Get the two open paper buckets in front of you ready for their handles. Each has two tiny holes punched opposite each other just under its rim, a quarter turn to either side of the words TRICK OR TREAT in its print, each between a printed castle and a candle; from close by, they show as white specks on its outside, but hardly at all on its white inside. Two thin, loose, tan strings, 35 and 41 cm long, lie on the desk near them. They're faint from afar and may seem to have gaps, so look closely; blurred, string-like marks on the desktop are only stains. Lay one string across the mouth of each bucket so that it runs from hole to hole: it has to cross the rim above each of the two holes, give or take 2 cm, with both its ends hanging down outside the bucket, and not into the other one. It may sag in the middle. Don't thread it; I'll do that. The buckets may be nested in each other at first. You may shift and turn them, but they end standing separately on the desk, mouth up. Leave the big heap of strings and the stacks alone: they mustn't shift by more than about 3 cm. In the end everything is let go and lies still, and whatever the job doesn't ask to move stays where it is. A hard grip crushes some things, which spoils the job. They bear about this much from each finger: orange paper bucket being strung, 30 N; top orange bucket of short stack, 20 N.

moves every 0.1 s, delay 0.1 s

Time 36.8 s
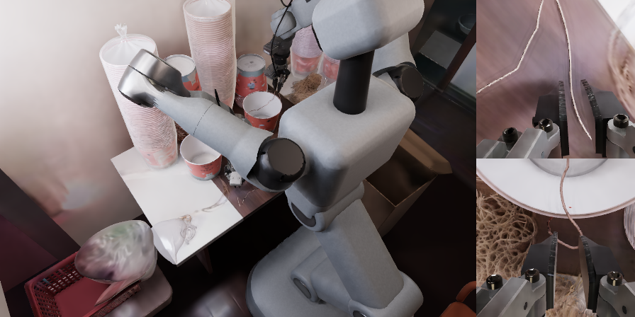C554 R540739514500600499427500569018e599602488 L498770412500600500400500499011e447623389

R494469498499500501500 L499510500
R489469493498500503500 L499509500
R482472488496499504500 L499507500
R478476484495499505500 L499505501
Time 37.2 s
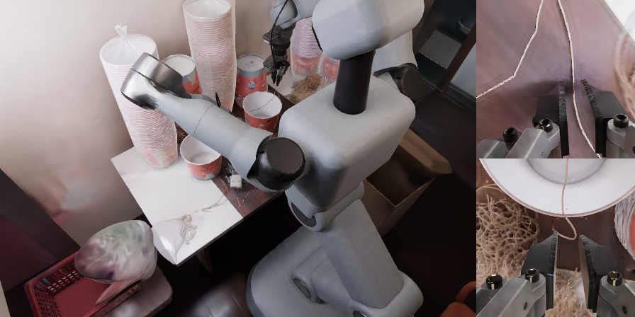C554 R536728511497600497427500569018e602597485 L498773412500600500400500499011e447626391

R480482487496500504500e506501501 L499504501
R480481486495500504537e507503502 L500503500
R479481485495500505537 L500503500
R480483487495500505526 L499503500
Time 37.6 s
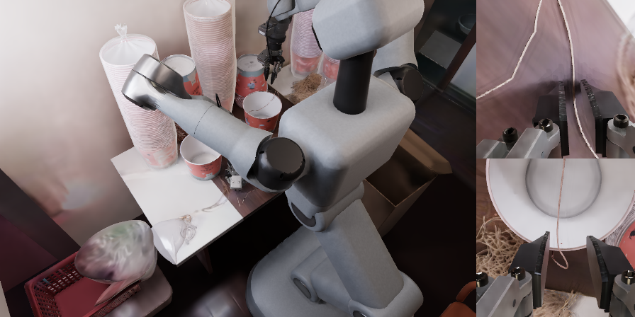C554 R528720505491599489427501569038e605597484 L498775412500600500400500499011e447627392

R489490493497500503509 L499502501
R492492496498500502537 L499502501
R491492493498500502536 L499502501
R490491494498500502525 L499503501
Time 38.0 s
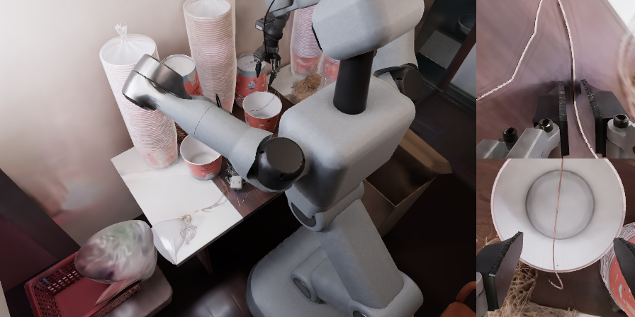C554 R523715501487598485427501569074e605597484 L498775412500600500400500499011e447628392

R493493495498500502508 L499503501
R494494497 L499503501
R495495497499500501500 L499503501
R496496497 L499503501
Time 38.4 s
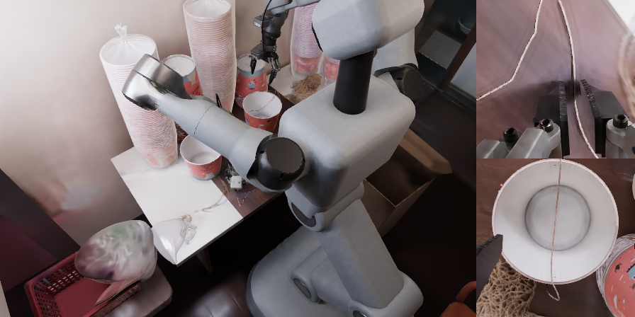C554 R520713498484597482427501569090e606597484 L498775412500600500400500499011e447628392

R497497498499499501500 L499503501
R497496498 L499504501
R497496498 L499504501
R497497498499500500500 L499504501
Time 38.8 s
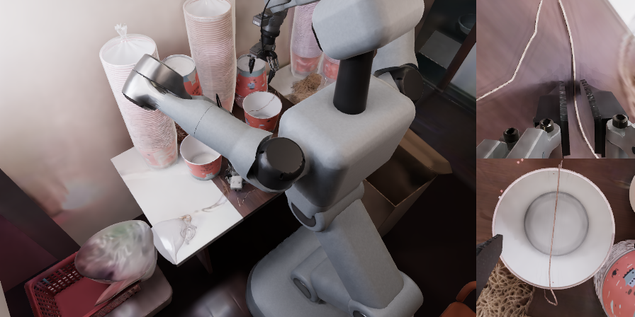C554 R518711497483597481427500568090e606597484 L498775412500600500400500499011e447628392

R498498499 L499504501
L499504501
L499504501
L499504501
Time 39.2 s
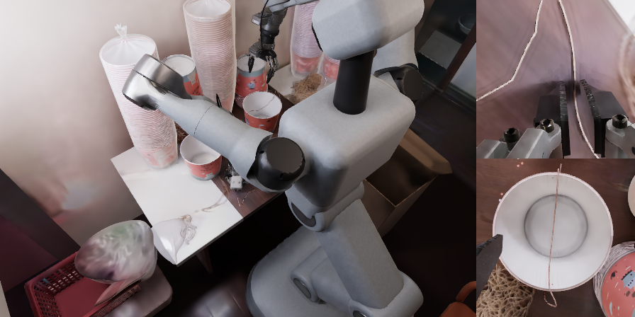C554 R518711497483597481427501568090e605597484 L498775412500600500400500499010e447628392

L499504501
L499504501
L499504501
L499504501
L499504501
L499504501
L499504501
L499504501
L499504501
L499504501500500500495
L499504501500500500495
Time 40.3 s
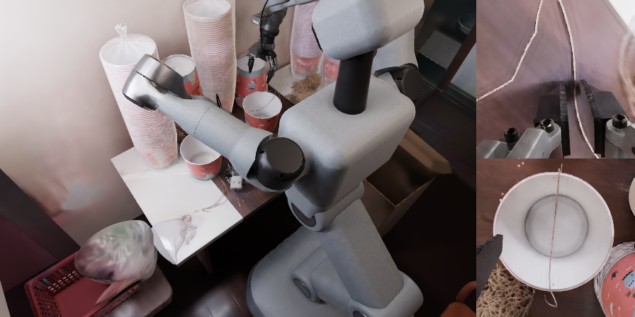C554 R518711497483597481427501568090e605597484 L498775412500600500400500499010e447628392

L498502500500500500495
L496501500
L495501500
L495501500
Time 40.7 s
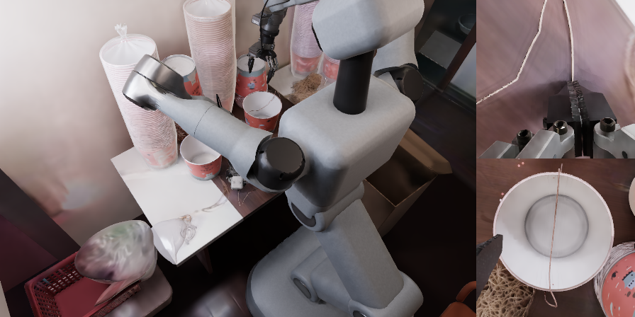C554 R518711497483597481427501568090e605597484 L499775412501600500400501499001e447628392

L496501500
L497495500
L497489500
L499475501
L501465501
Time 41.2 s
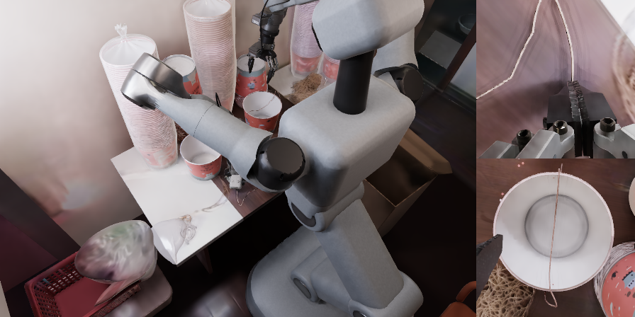C554 R518711497483597481427501568090e605597484 L497772411500600499400500499001e447625390

L502460503
L502459502
L501475503
L501491503
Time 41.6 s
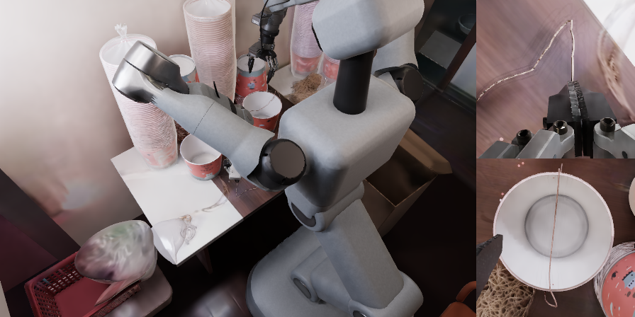C554 R518711497483597481427501568090e605597484 L497758412500600499400500499001e448614383

hold
hold
hold
hold
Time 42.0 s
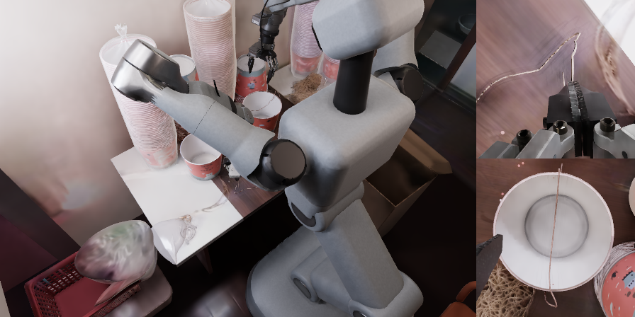C554 R518711497483597481427501568090e605597484 L497757412500600500400500499001e449612382

hold
hold
hold
hold
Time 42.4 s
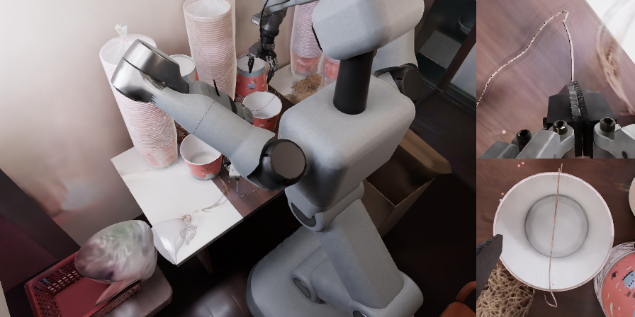C554 R518711497483597481427501568090e605597484 L498757412500600500400500499001e449612382

hold
hold
hold
hold
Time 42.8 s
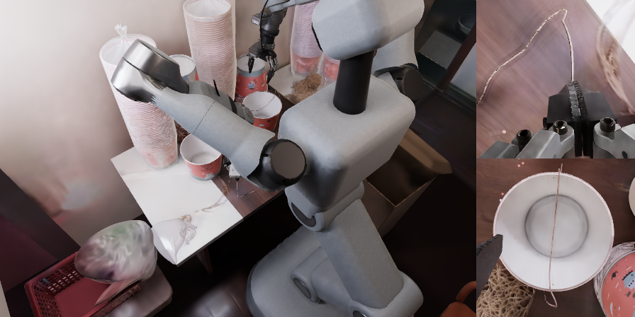C554 R518711497483597481427501568090e605597484 L498757412500600500400500499001e449612382

hold
hold
hold
hold
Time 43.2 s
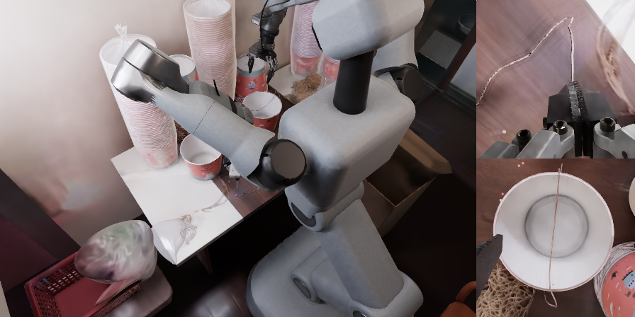C554 R518711497483597481427501568090e605597484 L498757412500600500400500499001e449612382

hold
hold
hold
hold
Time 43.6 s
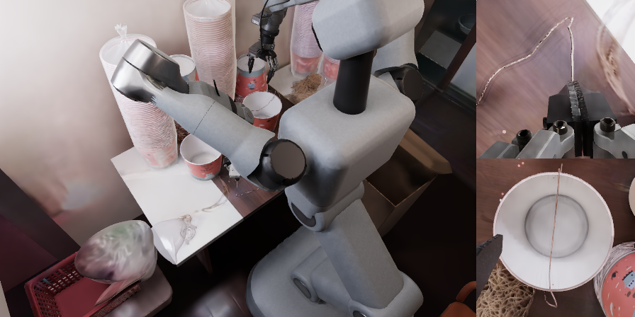C554 R518711497483597481427501568090e605597484 L498757412500600500400500499001e449612382

hold
hold
hold
hold
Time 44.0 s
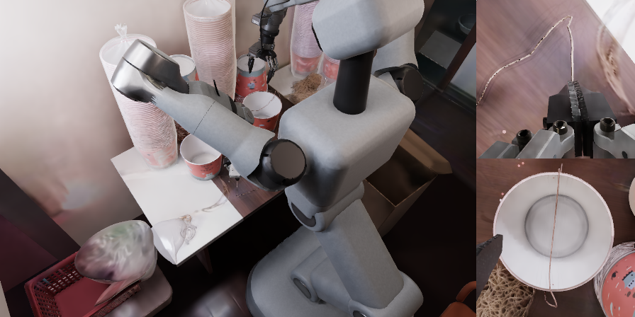C554 R518711497483597481427501568090e605597484 L498757412500600500400500499001e449612382

hold
hold
hold
hold
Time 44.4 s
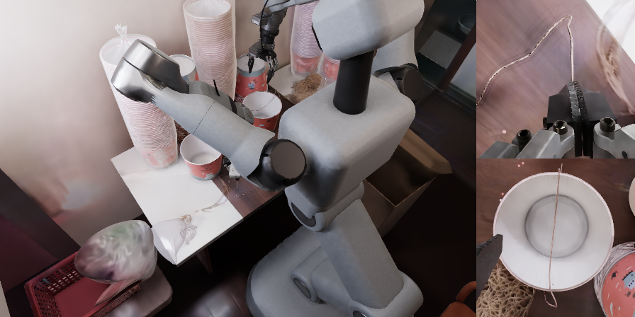C554 R518711497483597481427501568090e605597484 L498757412500600500400500499001e449612382

hold
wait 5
L499490505500492500500
L498481510500484500500
L496476517501482501500
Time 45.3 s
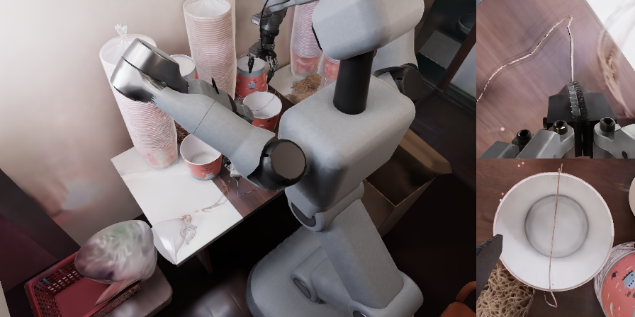C554 R518711497483597481427501568090e605597484 L498754412501600499400501491000e449610381

L495475518501481501500
L495475519502481501500
L494476518502481501500
L495476517501481501500
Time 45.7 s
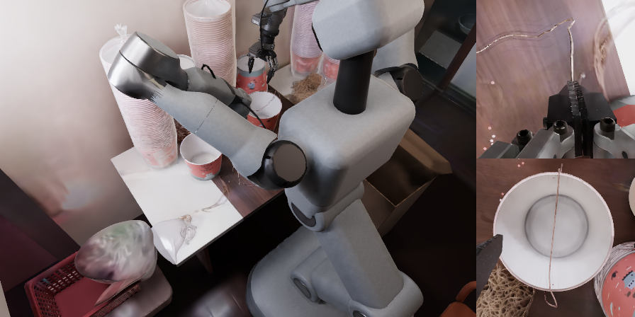C554 R518711497483597481427501568090e605597484 L497745418501600499407500463000e451604376

L494476517501481501500
L494476518501482501500
L495477517501481501500
L495479518502481501500
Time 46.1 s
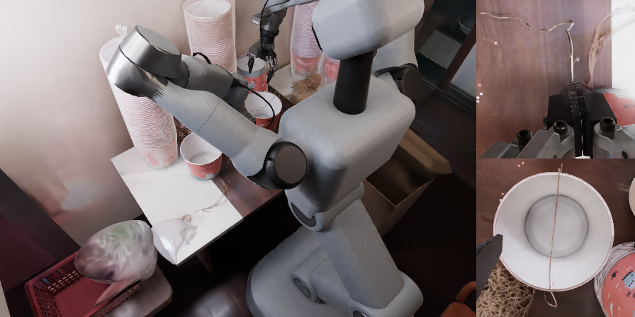C554 R518711497483597481427501568090e605597484 L496736422501600498419499441000e453599373

L495480517501481500500e502495492
L495480516501481500500
L495481517501481501500
L495482516501481501500
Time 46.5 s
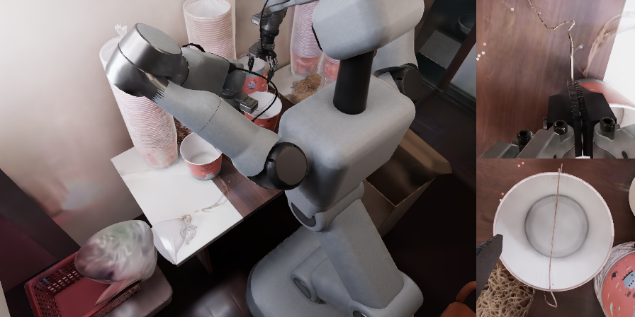C554 R518711497483597481427501568090e605597484 L494727428501600499442500418000e454596370

L495483517501481501500
L495484516501481501500
L495485516501481501500
L495487516501481500500
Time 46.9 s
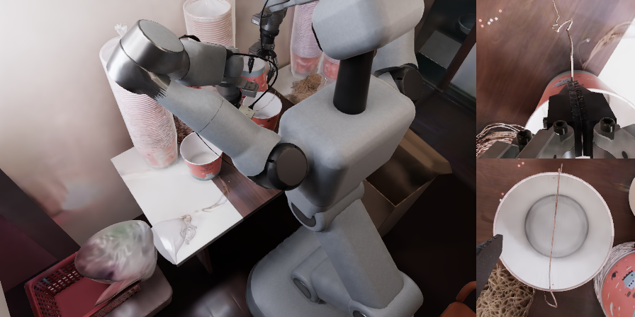C554 R518711497483597481427501568090e605597484 L493721433500600500464500407000e456594369

L496487516501482500500
L496488515500481501500
L496488515500481501500
L495489514500481501500
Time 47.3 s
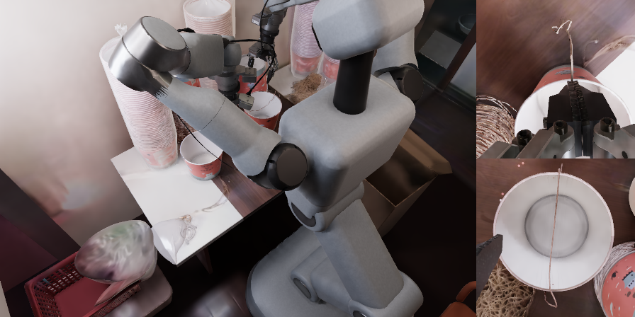C554 R518711497483597481427501568090e605597484 L492716438501600500492500400000e457593370

L494490512501481501500
L494492511501482501500
L494492510501481500500
L484492507501488500500e512487498
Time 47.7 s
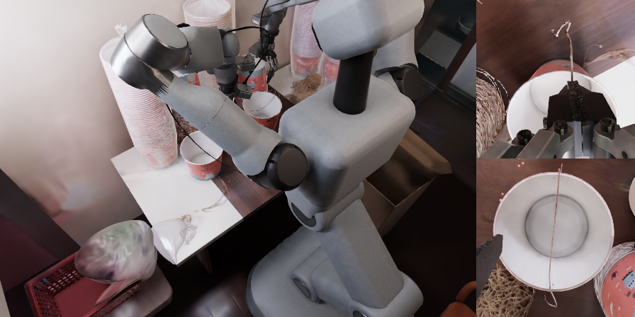C554 R518711497483597481427501568090e605597484 L490712443500600500524500403000e458592370

L476492504500496500500e514483495
L477495502
L482498500
L483500496
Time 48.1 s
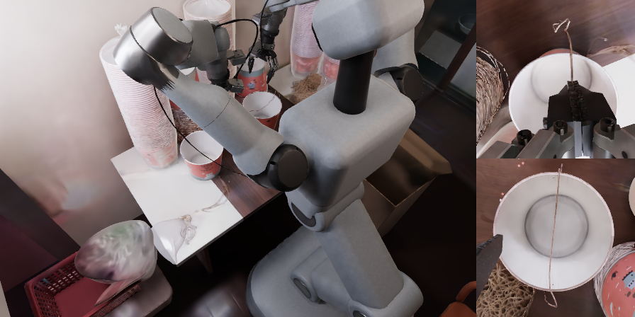C554 R518711497483597481427501568090e605597484 L484709444501600500530500405000e461588368

L482500496e506493494
L487500497e509491497
L488500498
L490500498
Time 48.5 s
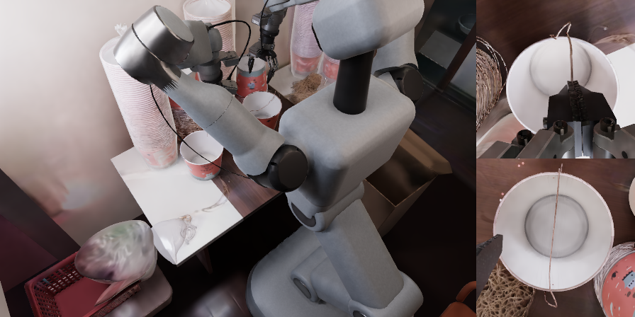C554 R518711497483597481427501568090e605597484 L479709442501600500530500405000e462586366

L490500498
L490500498
L490500499
L491500499e504496499
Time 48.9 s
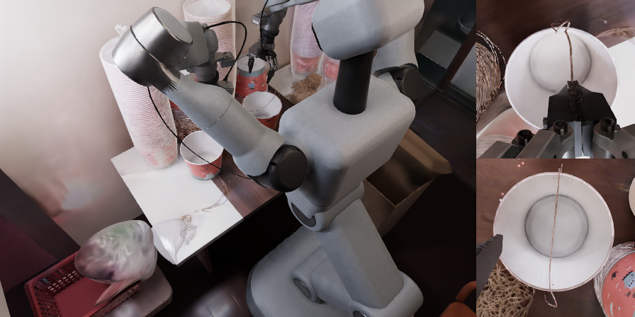C554 R518711497483597481427501568090e605597484 L476709441501600500530500405000e462586365

L494500499e504496500
L496501500
L498501501
hold
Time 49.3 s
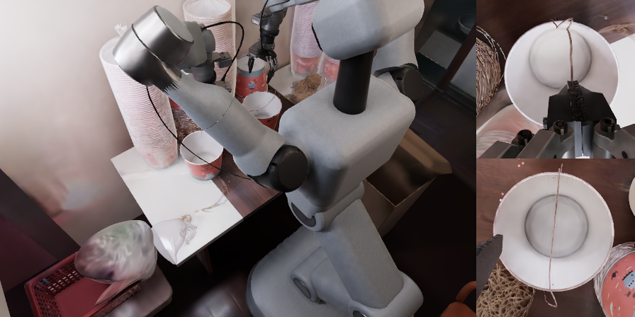C554 R518711497483597481427501568090e605597484 L474709441501600500531500405000e463586365

hold
hold
hold
hold
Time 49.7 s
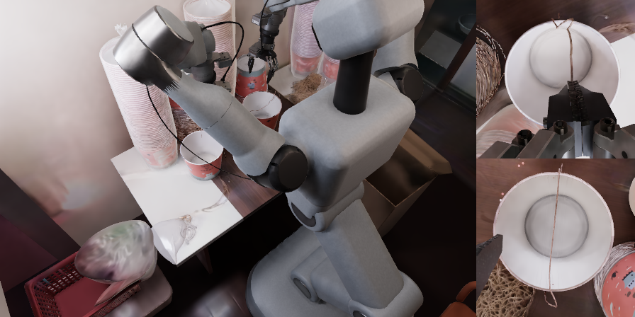C554 R518711497483597481427501568090e605597484 L474709441500600500531500405000e463586365

hold
hold
hold
hold
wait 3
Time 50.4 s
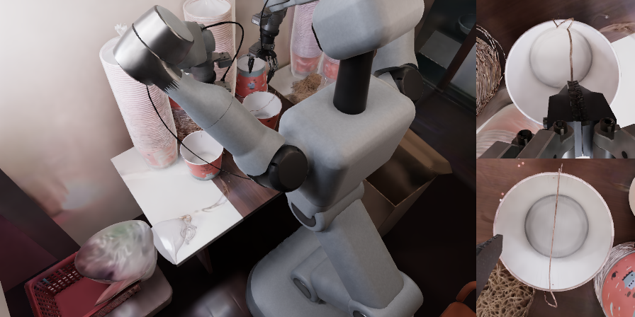C554 R518711497483597481427501568090e605597484 L474709441500600500531500405000e463586365

hold
hold
hold
hold
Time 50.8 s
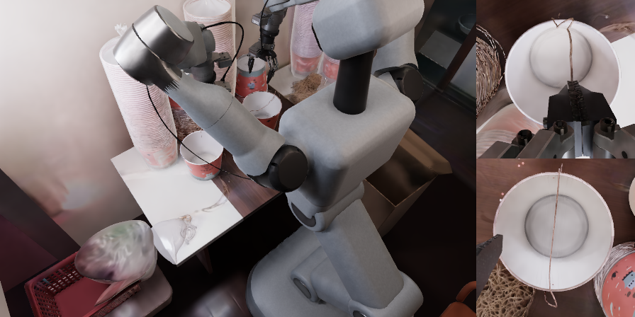C554 R518711497483597481427501568090e605597484 L474709441500600500531500405000e463586365

hold
hold
hold
hold
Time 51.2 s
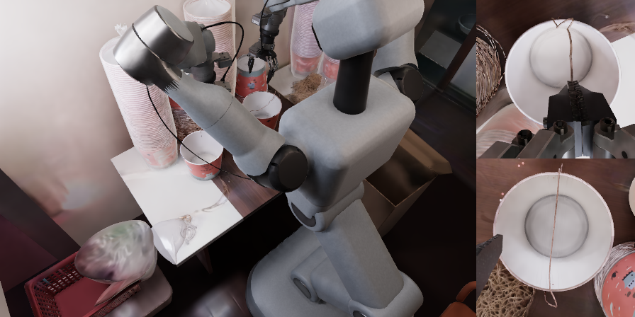C554 R518711497483597481427501568090e605597484 L474709441500600500531500405000e463586365

hold
hold
hold
hold
